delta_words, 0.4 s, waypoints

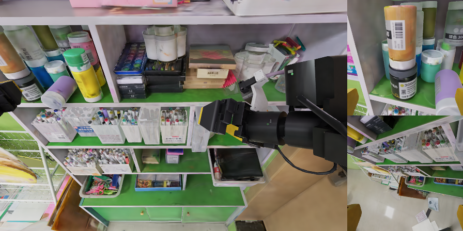R 100 266 251, -61 54 59, 76 60 23, 94. L -471 217 334, -25 -1 97, 97 1 25, 94. Camera 617, 0 69 73, 100 1 0

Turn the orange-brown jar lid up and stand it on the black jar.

R left 4 up 4 near 1 tipaway 1 ccw 1 tipleft 1 L left 15 down 2 away 21 tipaway 3
